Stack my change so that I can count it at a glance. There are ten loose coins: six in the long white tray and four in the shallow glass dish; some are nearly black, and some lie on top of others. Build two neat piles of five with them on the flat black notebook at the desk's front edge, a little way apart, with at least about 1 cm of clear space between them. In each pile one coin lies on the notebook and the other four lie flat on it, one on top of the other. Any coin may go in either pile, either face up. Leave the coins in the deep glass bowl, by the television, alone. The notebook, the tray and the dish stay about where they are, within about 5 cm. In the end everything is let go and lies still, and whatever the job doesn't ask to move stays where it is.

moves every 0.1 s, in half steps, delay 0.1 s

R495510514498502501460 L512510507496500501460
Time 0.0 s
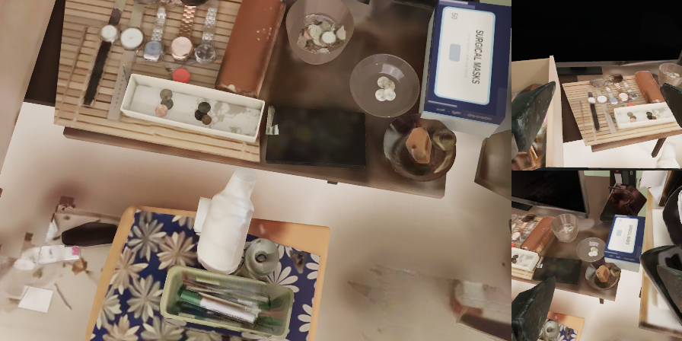C573 R578647286489558581599499514088e599598136 L415648309538526589592501461088e353657164

R493522529496502499460 L525522514493502504460
R482544557490502501460e533456590 L551544527486504508460e462438566
R478560579486506502466e542450630 L567562540480504510466e454420604
R476576585481506499478 L576570541477506513478
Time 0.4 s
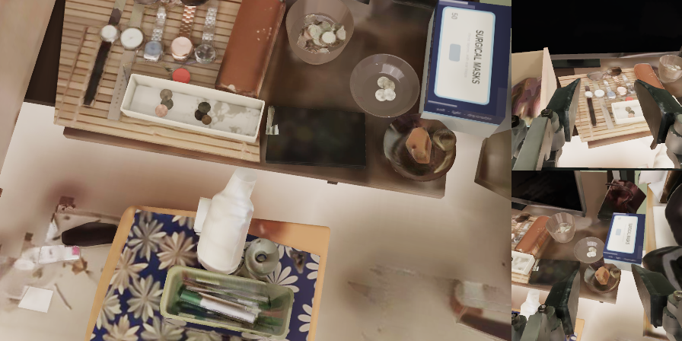C573 R577653294492561579599499510042e604594147 L422654314537533587592501460043e349650174

R470578585482504501489 L572570542477506513488
R470576585484504502500e511464653 L570570543478506510500
R471576585484504502500e477438651 L568572543478504510500
R479582583481506499500 L566572544477504513500
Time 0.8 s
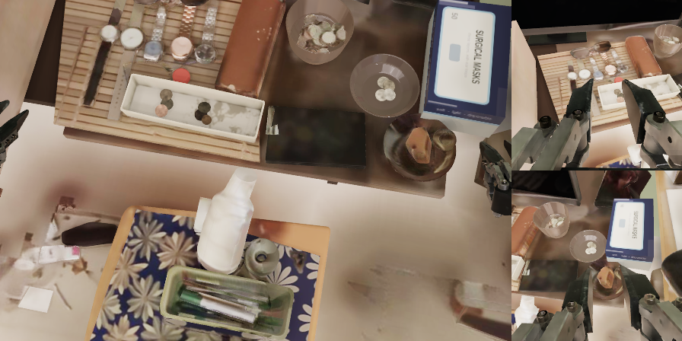C573 R572667312495569572600501506026e610589177 L437667323537550579590502457026e344637202

R480582584483506498500 L566572544477504513500
R479580583483506498500 L562572545478504512500
R479582583483506498500 L562574543478504512500
R482580584485506498500 L560576544478502510500
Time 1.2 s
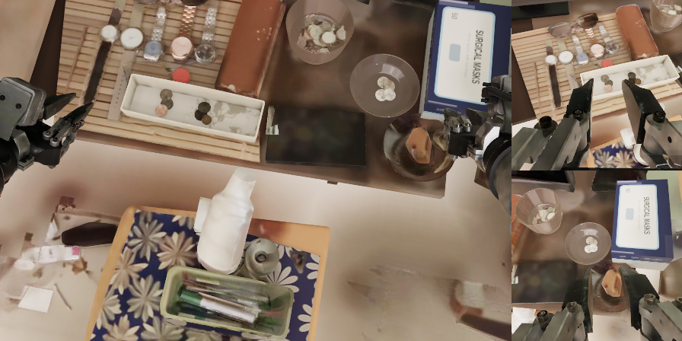C573 R568682328498578563600502500026e601581206 L452682331535565568588502453026e351628230

R481582582485506500500 L560578544478502510500
R481582580485506500500 L555580543478502512500e579460605
R482584578485508498500 L553580543478502512500e587456598
R481586576485508498500 L548580545479502514500
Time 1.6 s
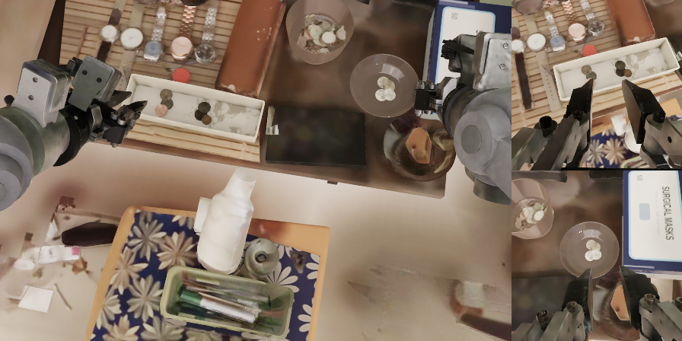C573 R565698344502584554600502495026e590585231 L466698339531577555587501450026e365623253

R482588571485506500500 L544582546479502514500
R485594564485506500500e458584588 L542592538478502512500
R489600559485508500500e462596581 L534596534478502512500e601486565
R490582538488506501500 L517576522484500509500e583476544
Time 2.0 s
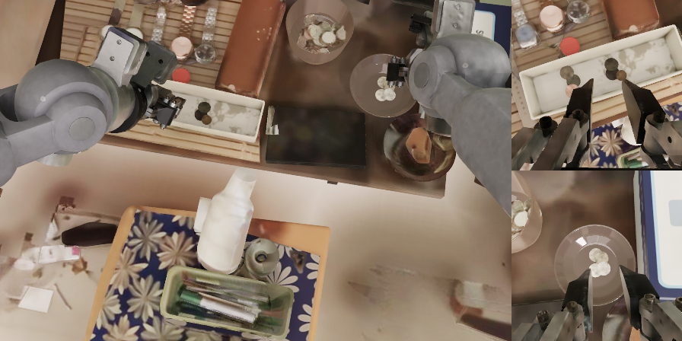C573 R562716358505589545599500490026e580597249 L477715346526587541585500447026e383621269

R495558518492504500500 L495548520492498508500
R498526509 L491522513
R499508504e507516502 L499510502e511492503
Re510508497 L498504501e506490500
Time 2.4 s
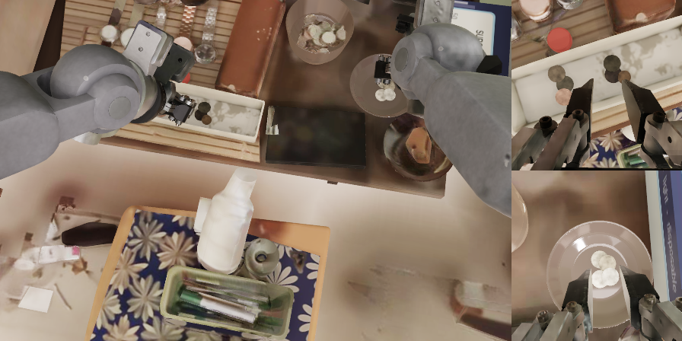C573 R561726361506591540599499487026e576607257 L478724348522591536585500447026e394618275

hold
hold
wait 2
R499502498500508500500 L506506500
R498502499500516500500 L511514501
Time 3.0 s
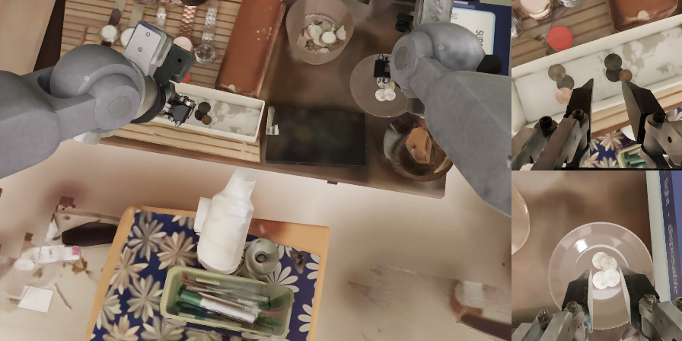C573 R561726361506591540599500486026e577608257 L478724349522591536585500447026e395617275

R491506496500524500500 L514530505e532488512
R488508495500530500500e510532506 L515540510e544488515
R486510494500532500500e522550504 L511544516
R479512493502536506500 L509546518
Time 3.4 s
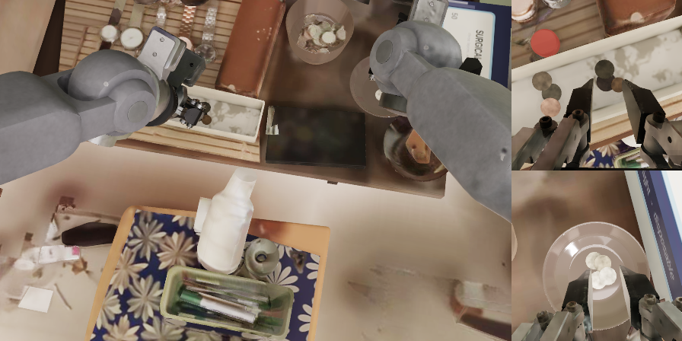C573 R561726360515591538594498467026e577612258 L482730350522591536585500447026e401617277

R482510495501536504500 L507544511
R482510497501534502500 L505534509e532498510
R482512497501534504500 L502522506e529486507
R482512495501534504500e491562513 L493512506
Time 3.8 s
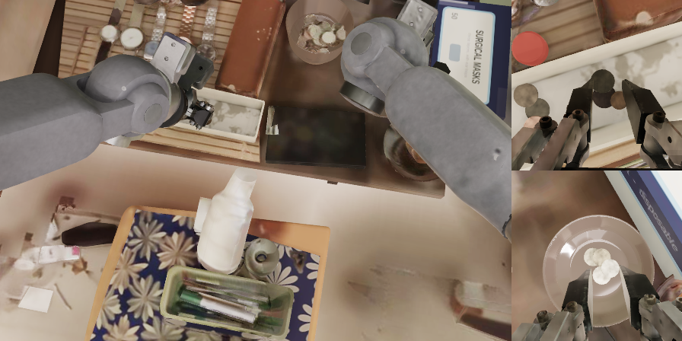C573 R560728359525591533582499443026e579623260 L484737352523591535585499447026e406619280

R482512495499536502500 L495510504
R480514495499536504500 L498510499
R483510498501534502500 L498514494500502500494e511492501
R488510495501536502500 L498514492500502500494e513488501
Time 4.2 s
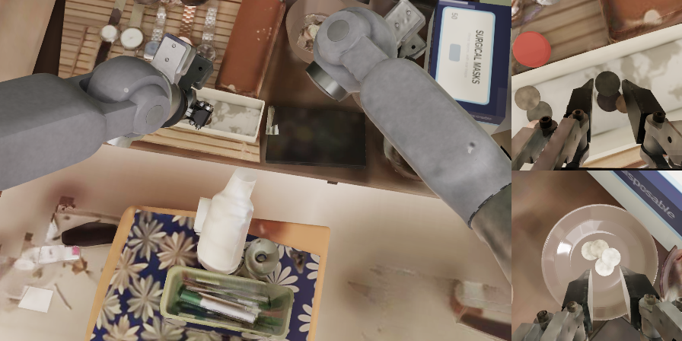C573 R557730358532591526564499424026e575632262 L484739353522591536585500447025e408618280

R489508497501524502500 L495512491499500502483
R490506501500514500500 L497510488498500501486
R496502501500508500500e498534501 L499510490498502501491
R494500502e507538496 L497512490498502501493
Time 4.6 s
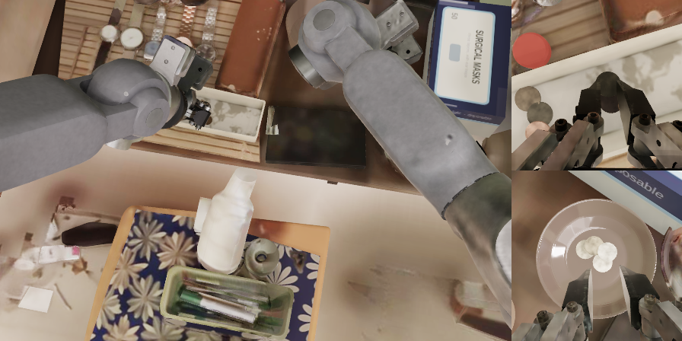C573 R557731357536591521552499414026e570637264 L484739353523590537585500447015e410617280

R493506496 L499496496496500501493
R498504499 L501482502496500501493e514478498
L504462505e513464494
Re505520496 L502446506
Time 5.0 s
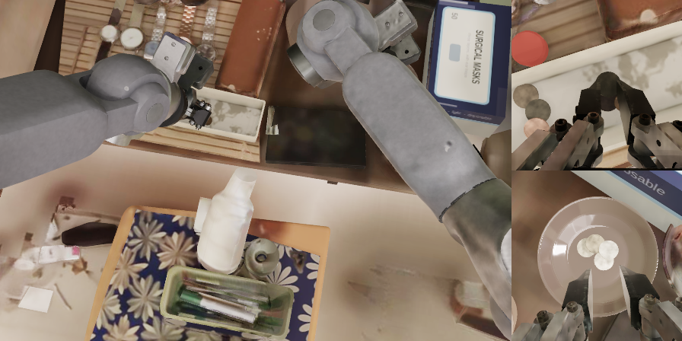C573 R556731357535591521551500414026e571641264 L484737353523591535585499447015e411614280

Re505522496 L520450490
R493504496 L539460477
L570478460
L584492452
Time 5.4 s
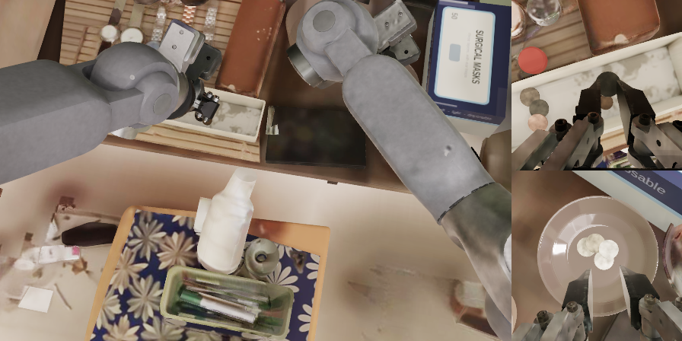C573 R556731357535591521551500414026e571644264 L489728351522591536585500448015e414609279

L600500441
L603502438
L594510443
L580518451e531546516
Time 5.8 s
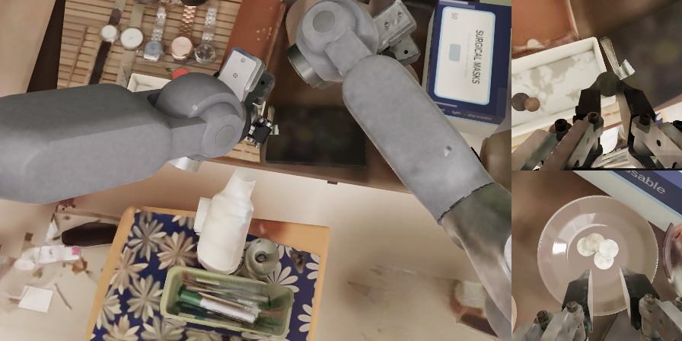C573 R556731357535591521551500414026e571644264 L509727340522591536585500447015e424609280

L551518467e509554516
L539512475
Re501510498 L518504491
Re501510498 L507502496e499512502
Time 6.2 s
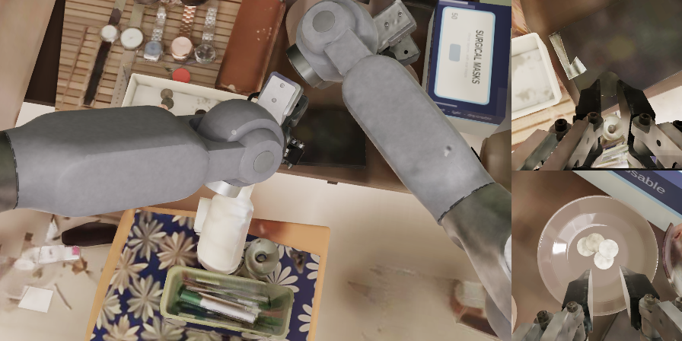C573 R556731357535591521551500414026e571644264 L518730334522591535585500447015e428615282

R498504499 Le494512502
hold
hold
hold
